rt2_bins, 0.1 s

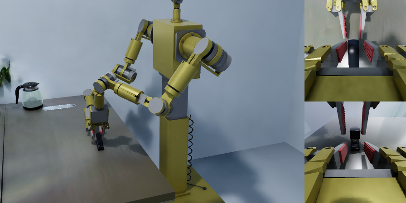R 478 21 30, 6 92 -40, 100 -7 0, 40. L 475 63 57, -4 -44 -90, -100 8 0, 42. Base. Camera 811 1783 872, -33 -88 -34, -94 35 0

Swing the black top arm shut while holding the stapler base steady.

0 128 125 130 128 128 128 127 128 130 132 128 128 128 126 128 128 128
